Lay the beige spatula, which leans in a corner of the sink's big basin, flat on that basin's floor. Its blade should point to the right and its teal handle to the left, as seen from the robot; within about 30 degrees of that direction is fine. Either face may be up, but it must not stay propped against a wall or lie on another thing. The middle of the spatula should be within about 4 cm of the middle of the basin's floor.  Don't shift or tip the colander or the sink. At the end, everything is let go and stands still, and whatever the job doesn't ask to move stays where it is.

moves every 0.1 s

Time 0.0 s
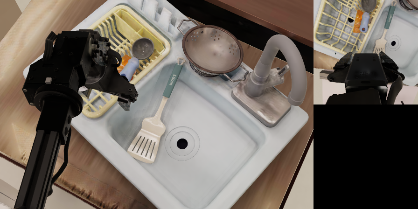C567 R483654317513599508406509534056

R513506504504501501470
R528513508507501502470
R529513506507502502483
R530516505506503502500
R528517506507502502500
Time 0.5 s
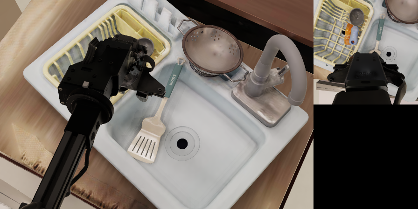C567 R493657321510597521407502536027

R526516505506503502500
R521515503505502502500
R517513503505501501500
R514512502503501501500
R511510502503501501500
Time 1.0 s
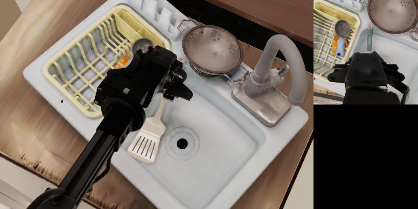C567 R502662324508595530408495539027

R509509502
R506507500
R504507501502500500500
R503508503504500500500
R502511502502500501500
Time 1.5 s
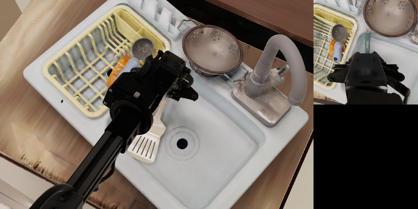C567 R504664325507593535409492540027

R502511502502500501500
R502509500
R502506499
R502504499
R502504499
R501504499
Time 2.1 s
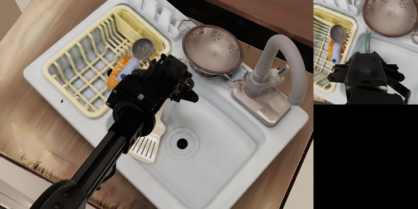C567 R504666326507593537409491540027

R502503500
R501503499
hold
hold
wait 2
R501511503
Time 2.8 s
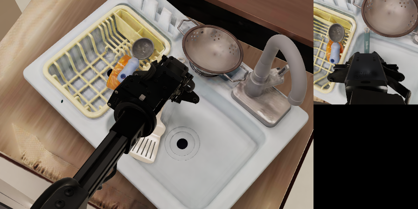C567 R504667326507593537409491540027

R503520505
R502516502
R501512502
R501510504
R500508502500500500473
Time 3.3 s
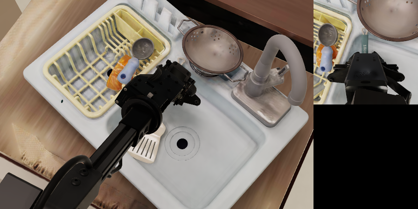C567 R505674327507593537409491540020

R499503501500500500473
R499500501500500500487
R499499501500500500489
R499500501500500500489
R499499501500500500489
R497494498499494500490
R495489495497489500490
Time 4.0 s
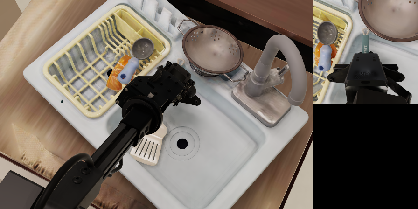C567 R505675327506593536407492536012

R491485495497486500490
R488484495496483501490
R492488497498490501490
R496495499
R498497499
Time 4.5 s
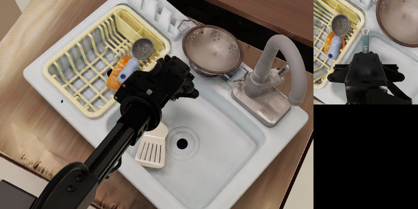C567 R503671326500594533402494520012

R498498498
R498498499
R498497499
R498498499
R498499499
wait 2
R492485499498493500490
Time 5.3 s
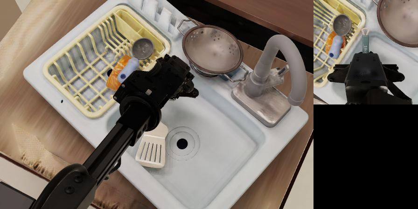C567 R502669326499595533402493518012

R484469498496485500490
R486469495496482499490
R488476493496482498490
R491485490495482498490
R495489488495481497490
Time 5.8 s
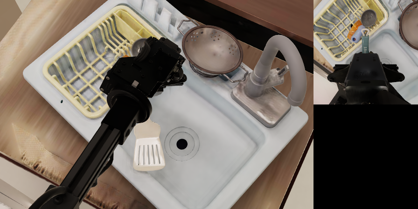C567 R495658321489597522401491489012

R500493491497481495490
R502494491497482495490
R503497490497482496490
R505499490498482495490
R507501490499482495490
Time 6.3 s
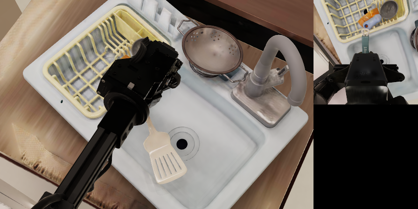C567 R494656315487598511411493456012

R506503489498482495490
R508506489498483494490
R508509488498483494490
R509513489498483494490
R509515492498483494490
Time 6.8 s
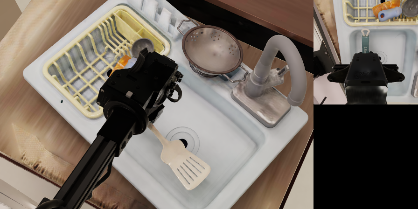C567 R496660309490600503430495429012

R510521494499482494490
R510527496499482494490
R510530498499483494490
R509531501498485495490
R507524502499489496490
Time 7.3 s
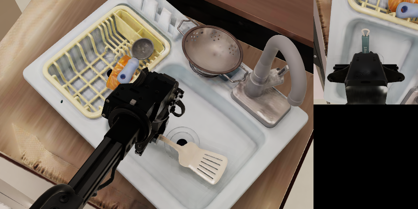C567 R500672307498600501452500412012

R506520503499490496490
R506517503500490496490
R506516503500491497490
R505513502499492497490
R504511502500493497490
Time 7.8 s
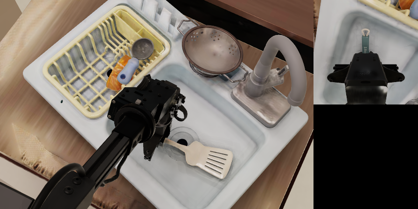C567 R502678308501600501463501407012

R503509503500494497490
R503508502500496498490
R502509502500498498490
R502510502
R502509503
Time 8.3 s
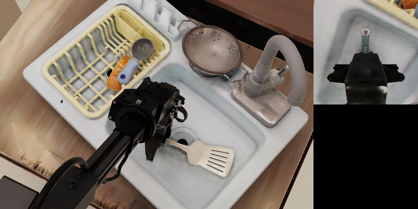C567 R503680309503600501465502406012

R502508502
R502506501
R502505501
R502505501
R502505501
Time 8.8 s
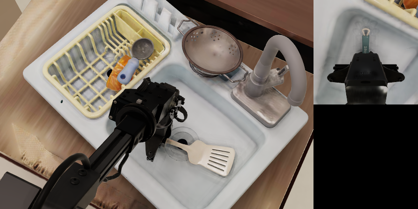C567 R503681309503600501466502406012

R501504500
R500502500
hold
hold
hold
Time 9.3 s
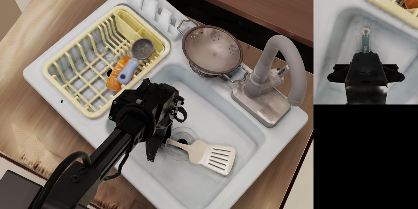C567 R503682309504600501466502406012

R500501500500500500514
R500500500500499500514
R500500500500500500511
R501497502
R501498501
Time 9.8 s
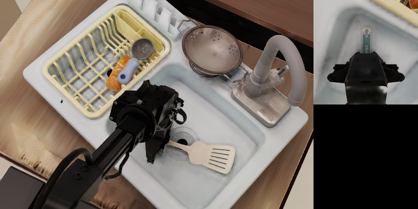C567 R503683308503600500467501406025

R500498501
R501498501
R501486501501500500509
R500474501500500500509
R500458501501500500516
R501446502502500499512
R502444502502500499517
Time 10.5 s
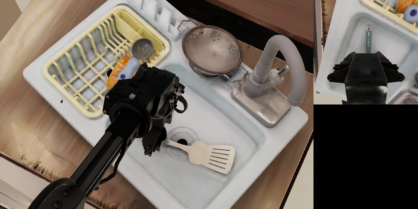C567 R502668308502600498467498406047

R502447502502499499512
R502469501502500499507
R501489501
R500498499
hold
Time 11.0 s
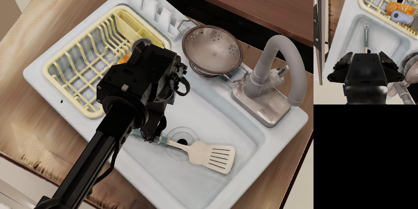C567 R502657309502600500468501405056

R501499499
hold
hold
hold
hold
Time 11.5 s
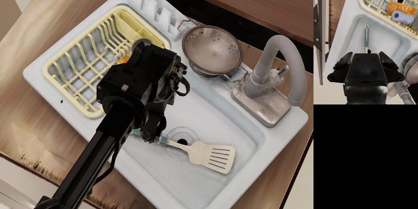C567 R502657309502600500468500405056

hold
hold
hold
hold
hold
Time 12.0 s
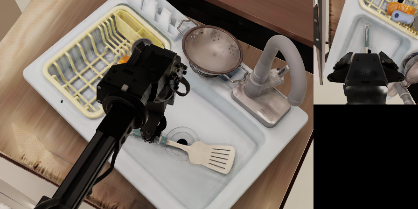C567 R502657309502600500468500405056

done
